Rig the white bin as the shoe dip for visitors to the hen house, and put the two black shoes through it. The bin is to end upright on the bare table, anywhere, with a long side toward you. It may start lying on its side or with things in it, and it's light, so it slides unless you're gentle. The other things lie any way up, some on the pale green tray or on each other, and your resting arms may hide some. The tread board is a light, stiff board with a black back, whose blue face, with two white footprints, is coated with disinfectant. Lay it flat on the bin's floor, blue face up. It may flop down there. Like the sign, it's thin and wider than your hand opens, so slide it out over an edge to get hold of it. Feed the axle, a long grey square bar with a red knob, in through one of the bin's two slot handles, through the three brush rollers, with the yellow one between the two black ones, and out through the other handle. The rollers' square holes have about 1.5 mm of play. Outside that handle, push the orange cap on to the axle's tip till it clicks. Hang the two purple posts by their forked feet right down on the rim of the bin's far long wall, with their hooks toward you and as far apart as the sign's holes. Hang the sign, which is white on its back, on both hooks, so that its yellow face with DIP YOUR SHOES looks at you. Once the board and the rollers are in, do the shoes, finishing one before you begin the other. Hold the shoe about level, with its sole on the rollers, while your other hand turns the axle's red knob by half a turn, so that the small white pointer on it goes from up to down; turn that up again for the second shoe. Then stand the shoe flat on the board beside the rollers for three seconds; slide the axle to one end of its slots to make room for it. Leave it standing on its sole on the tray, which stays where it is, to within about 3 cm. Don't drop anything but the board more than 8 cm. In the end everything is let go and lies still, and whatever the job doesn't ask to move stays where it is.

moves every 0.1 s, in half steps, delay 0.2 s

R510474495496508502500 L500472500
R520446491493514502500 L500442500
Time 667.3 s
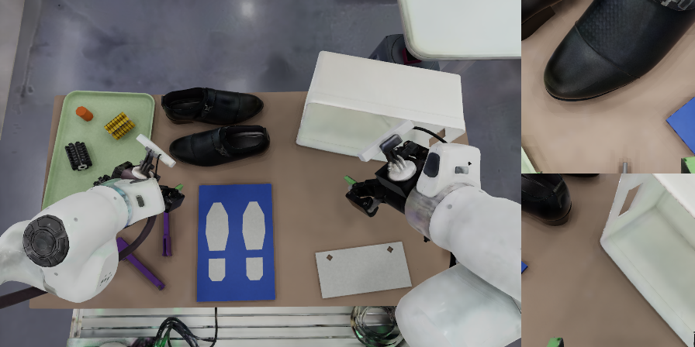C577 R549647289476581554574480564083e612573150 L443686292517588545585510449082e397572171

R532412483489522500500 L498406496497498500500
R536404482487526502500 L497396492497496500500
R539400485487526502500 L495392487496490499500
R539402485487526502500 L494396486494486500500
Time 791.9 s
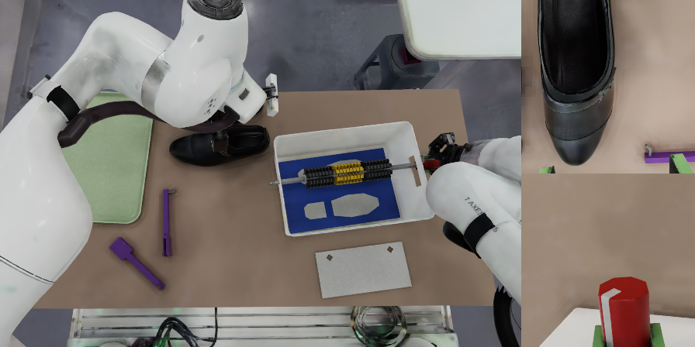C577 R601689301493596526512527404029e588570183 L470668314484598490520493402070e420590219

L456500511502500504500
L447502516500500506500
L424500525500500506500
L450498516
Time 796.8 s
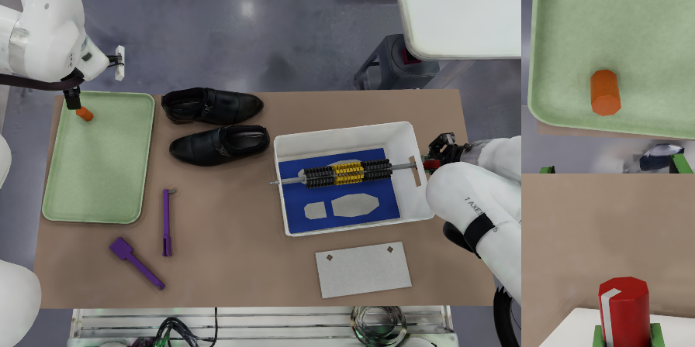C577 R601689301493596526512527404029e588570183 L381683344460591488527500404070e403600234

L489574495500498500488
L487566499
L493540499
L493530496
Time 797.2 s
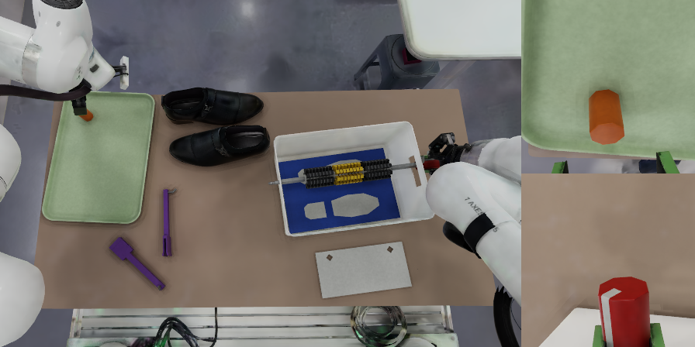C577 R601689301493596526512527404029e588570183 L379694343459591488528499404055e403601235

L490528496
L487534496
L493520499
L496512499
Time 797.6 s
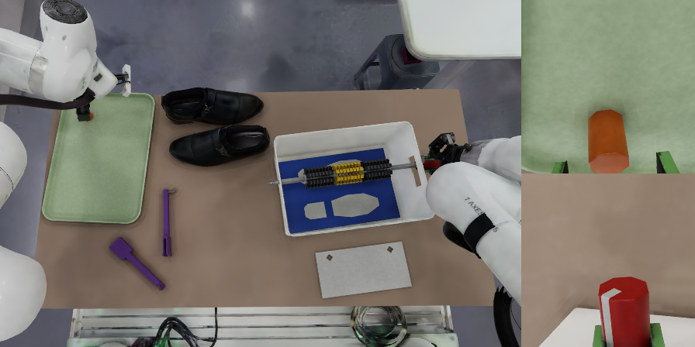C577 R601689301493596526512527404029e588570183 L377701342460591488528500404055e402603236

L494510497
L491516497
L493516499
L494512497
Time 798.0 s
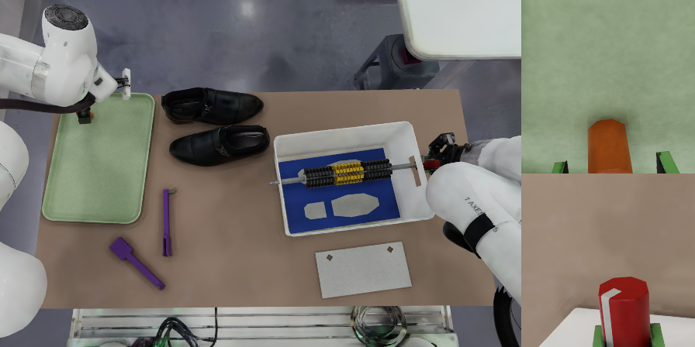C577 R601689301493596526512527404029e588570183 L376705342460591488528500404055e402603237

L494512497
L494510497
L497506500
hold
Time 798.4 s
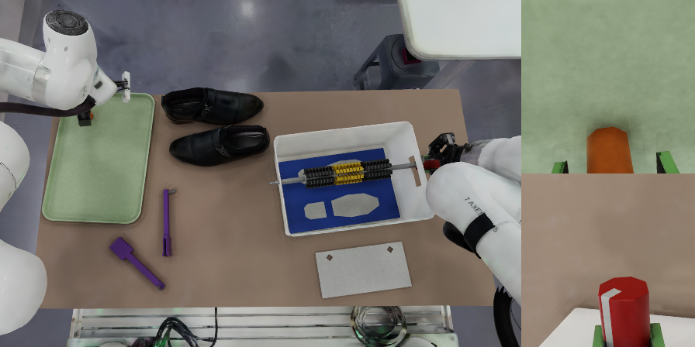C577 R601689301493596526512527404029e588570183 L374707341460591488528500404055e401604237

hold
hold
L501500499500498500460
L501500499500498500460
L501500499500498500460
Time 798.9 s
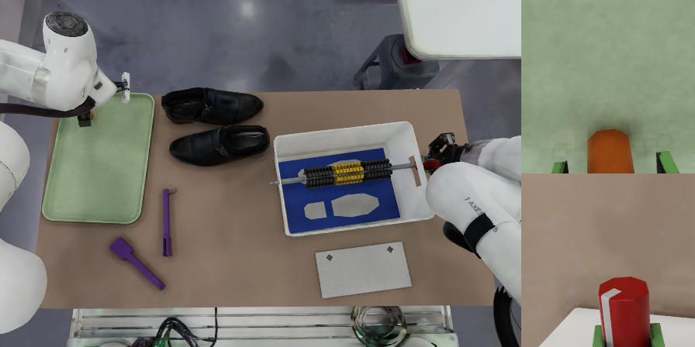C577 R601689301493596526512527404029e588570183 L374708341460591488528500404053e401604237

L500500500500500500460
L500500500500500500466
L500500500500500500471
L500500500500500500471
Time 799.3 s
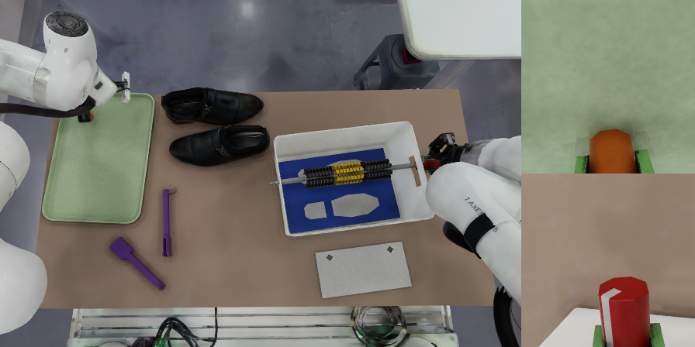C577 R601689301493596526512527404029e588570183 L374708341460591488528500404029e401604237

L500500500500500500471
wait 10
L504472498
L507444496500500497490
L532444483501500487490
L556468470505502477490
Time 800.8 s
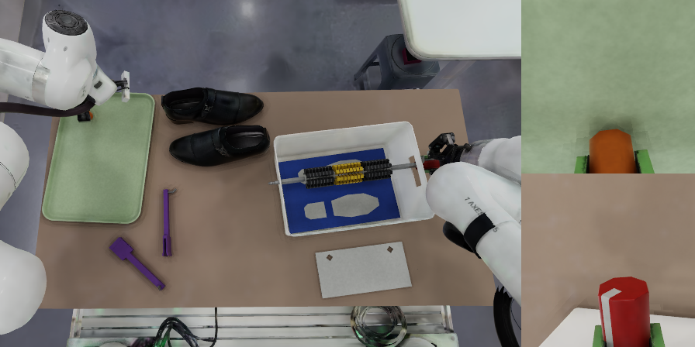C577 R601689301493596526512527404029e588570183 L375705341460591488528500404029e401603236

L561494467506502476490
L561496467506502476490
L563492468505502474490
L564496467505502474490
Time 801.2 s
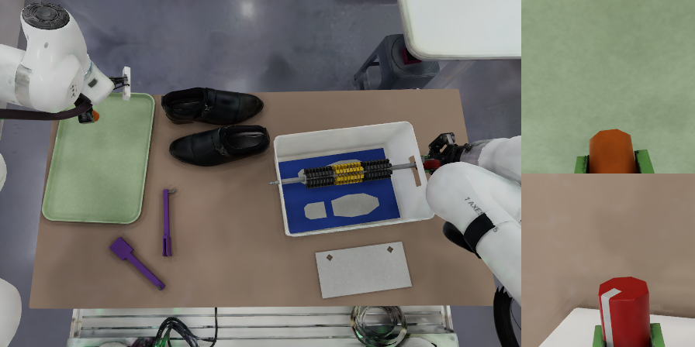C577 R601689301493596526512527404029e588570183 L385698337472596491528499404029e400595229

L563496466505502474490
L564494467505504474490
L563494468506502476490
L563494468506502476490
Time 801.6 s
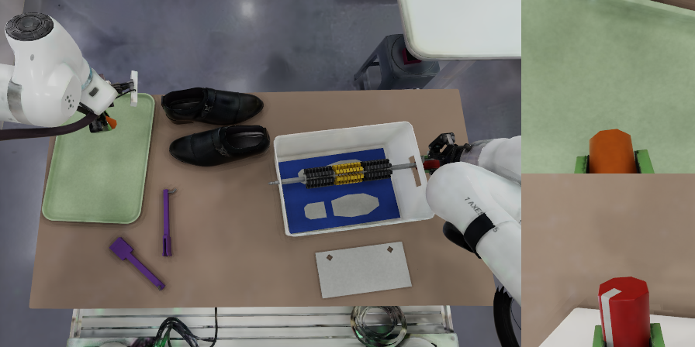C577 R601689301493596526512527404029e588570183 L401696329492600495525497403029e399588221

L564496467506502473490
L563496468505502474490
L561494467505502474490
L564494467506502473490
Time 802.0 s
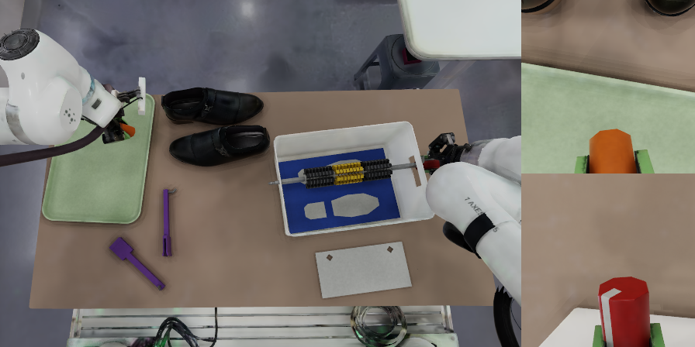C577 R601689301493596526512527404029e588570183 L414695323510600498523496403029e399583214

L563494468508502474490
L560494469506502476490
L564492470506502476490
L561492470505500474490
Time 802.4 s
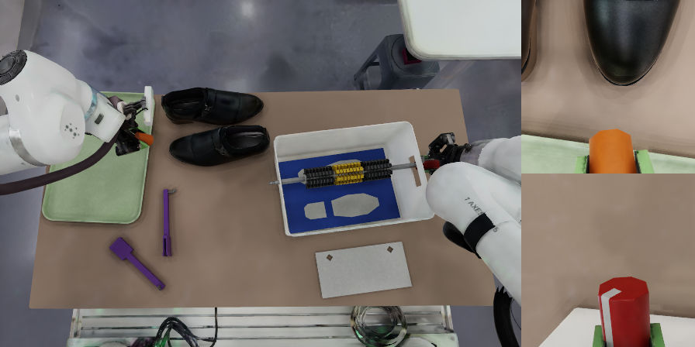C577 R601689301493596526512527404029e588570183 L427694317527596502521496402029e399580208

L560494469506500476490
L563494468508502474490
L563492468508502474490
L560492469505500474490
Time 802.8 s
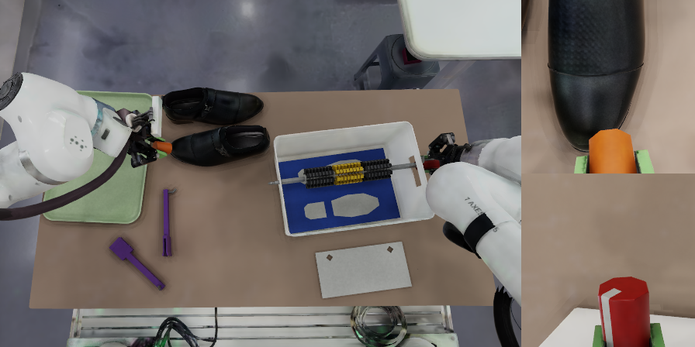C577 R601689301493596526512527404029e588570183 L441692310544590504519496402029e400578203

L560492471505500474490
L561494470506500476490
L561494470508500474490
L561492470508500474490
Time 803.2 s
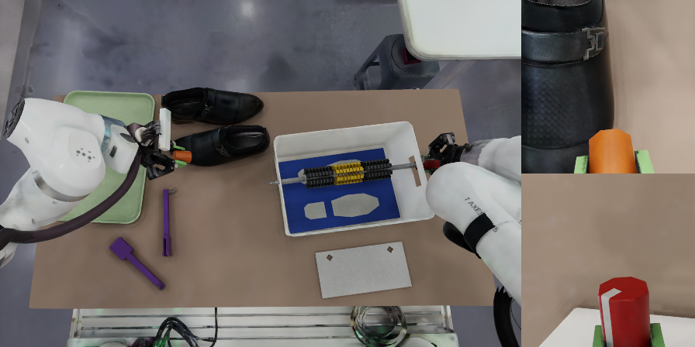C577 R601689301493596526512527404029e588570183 L453690305557582506517495402029e402577200

L560492471506502476490
L560492469506502476490
L561490470506500476490
L559492470506500476490
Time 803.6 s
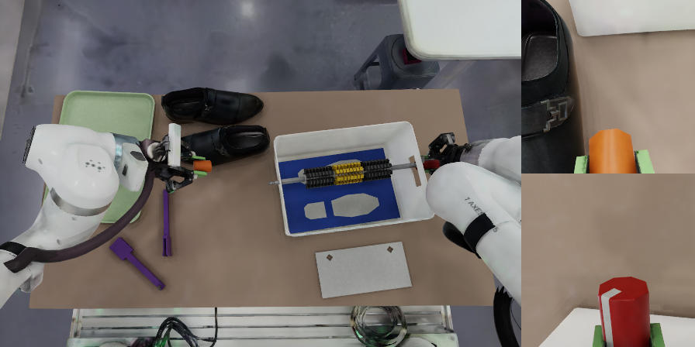C577 R601689301493596526512527404029e588570183 L466689298571570508514497401029e403576198

L559492470506500476490
L560492471505500474490
L557494471506500476490
L532498486504500487490
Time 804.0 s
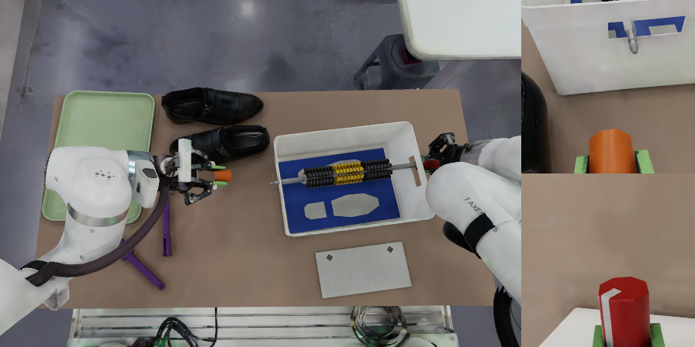C577 R601689301493596526512527404029e588570183 L481687291584554509512498401029e404576197

L524500492503498491490
L527500492503498491490
L535504489502500489490
L522506494501500493490
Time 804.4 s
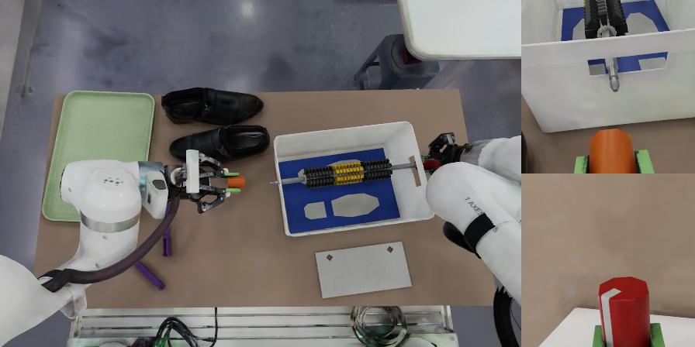C577 R601689301493596526512527404029e588570183 L488686288588546510512499401029e405576198

L514504502
L514506505
L516508504
L511510505
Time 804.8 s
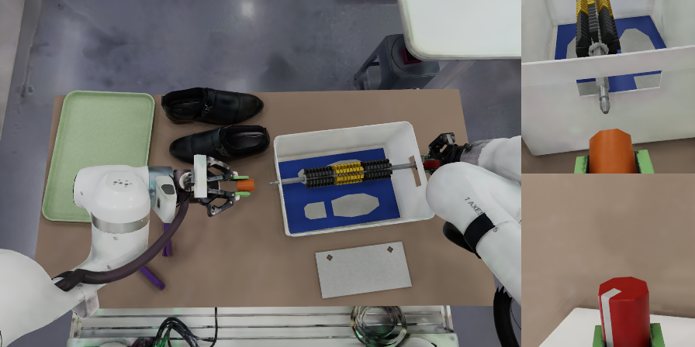C577 R601689301493596526512527404029e588570183 L493687286590543509511499401029e406577201

L510508507
L511508505
L510508504
L504504504
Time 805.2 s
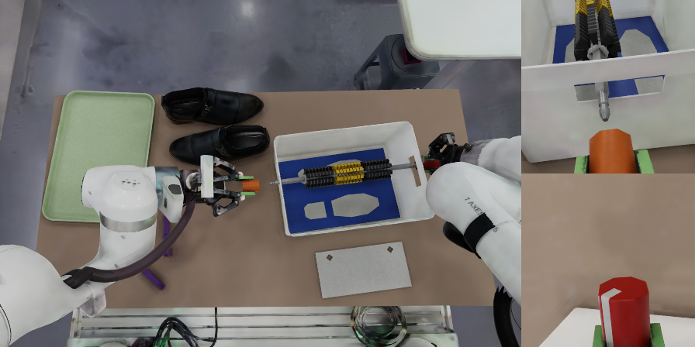C577 R601689301493596526512527404029e588570183 L495688287590543509511499401029e407578202

L500502503
hold
L499504501
L497504503
L497504503
hold
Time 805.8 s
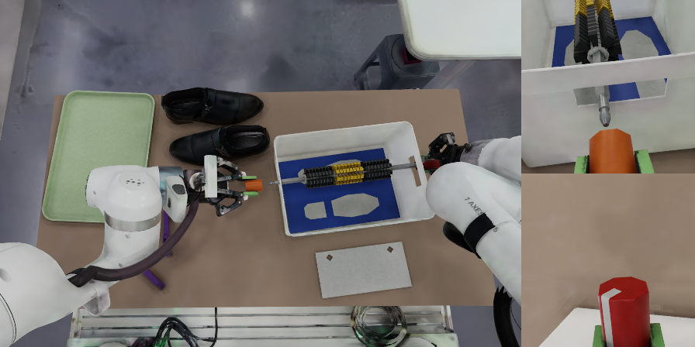C577 R601689301493596526512527404029e588570183 L496688287590543510511499401029e407578203

hold
hold
L508498500500498497490
L517498502
L518498501
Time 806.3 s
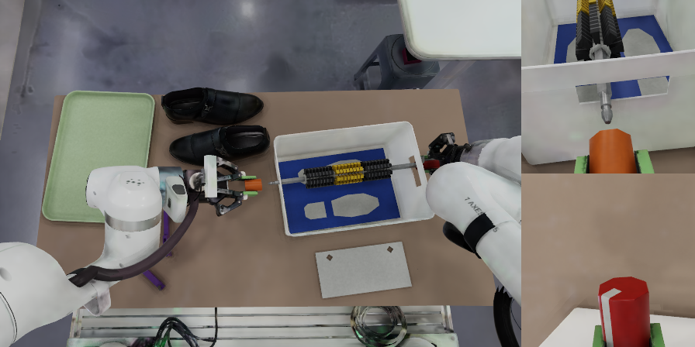C577 R601689301493596526512527404029e588570183 L496689287590543510512499401029e407578203

L513500504
L513500504
L511500502
L513500504
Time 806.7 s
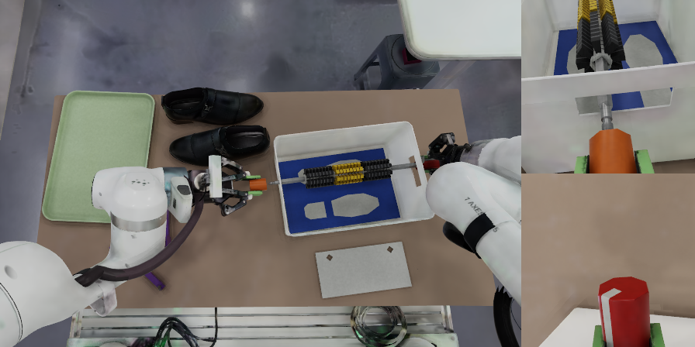C577 R601689301493596526512527404029e588570183 L500688287590542511512499401029e408579204

L513498504
L513500501
L507500501
hold
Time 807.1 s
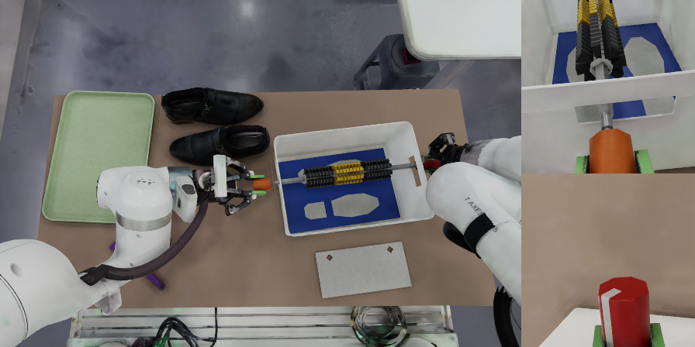C577 R601689301493596526512527404029e588570183 L502688288590542511512499401029e408579205

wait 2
L510498501
L517498502
L519500504
L516502504
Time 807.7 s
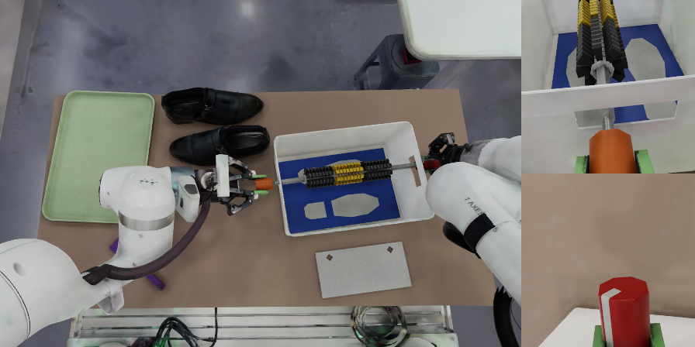C577 R601689301493596526512527404029e588570183 L503688288590542511512499401029e409579205

L513500501
L517498502
L516498501
L513500501
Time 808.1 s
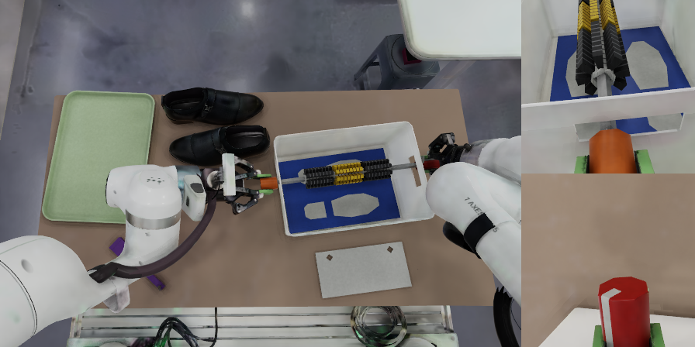C577 R601689301493596526512527404029e588570183 L506688288590542511512499401029e410580207

L510500501
L508498500
L508498500
L508498500
L508498500
L508498500
L507498498
L507498498
L507498498
L507498498
L507498498
L507498498
L507498498
L510498498
L513498501
L513498501
R494500500 L511498500
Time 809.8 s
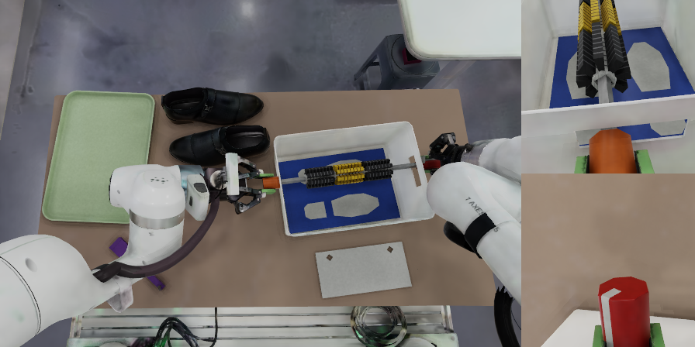C577 R602689301493596527511527404029e588570183 L507689289590542511513499401029e410580207

R493500499 L510496498
R493500499 L510496498
R493500499 L510496498
R493500499 L510496498
R493500499 L510496498
R493500499 L510496498
R493500499 L510496498
R493500499 L510496498
R493500499 L510496498
R493500499 L510496498
R493500499 L510496498
R493500499 L503496497
R493500499 L497496497
R493500499 L496496496
R493500499 L490498496
R494500500 L486498498
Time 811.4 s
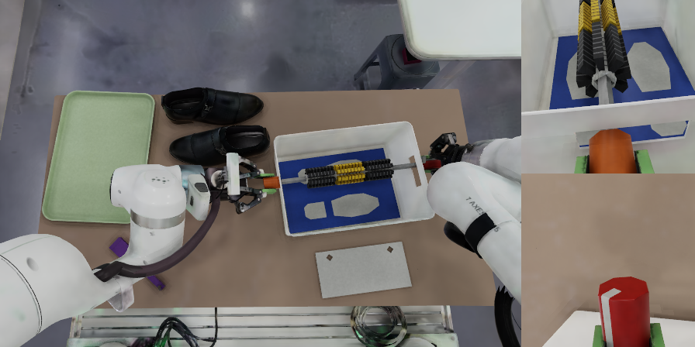C577 R602689301493596527512527404029e588570183 L507689289590542511513499401029e410580207

L487498499
L490498499
L494500497
R503500500 L494500497
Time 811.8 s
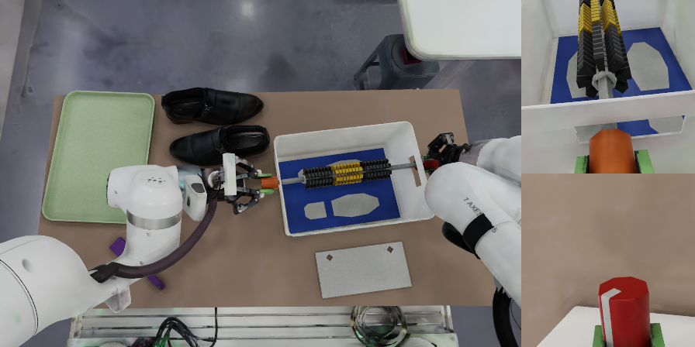C577 R601689301493596526512527404029e588570183 L506688288590542511513499401028e410580207

R503500500 L494500497
R503500500 L496500499
R503500500
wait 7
L504500501
L510500501
L514500502
L511500502
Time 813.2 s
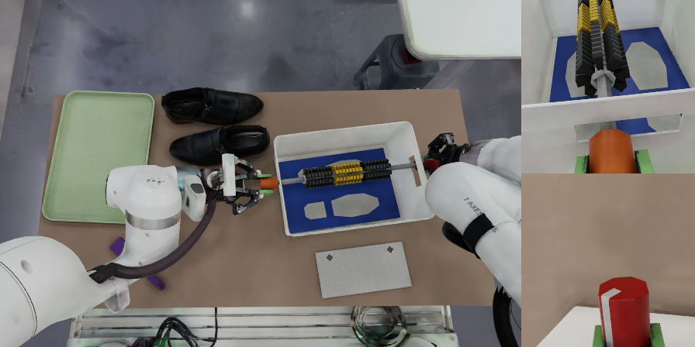C577 R601689301493596526512527404029e588570183 L506688288590542511512499401028e410580206

L509500503
L506500503
L506500503
L506500503
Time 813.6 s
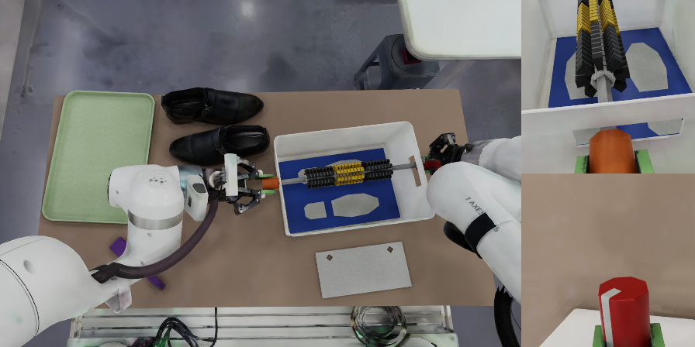C577 R602689301493596526512527404029e588570183 L507688288590542511512499401028e410580207

L506500503
L504500501
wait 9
R497500500500500500528 L500498500500500497519
R497500500500500500528 L497498500500500497519
R507470501500500500528 L473482497500502500519
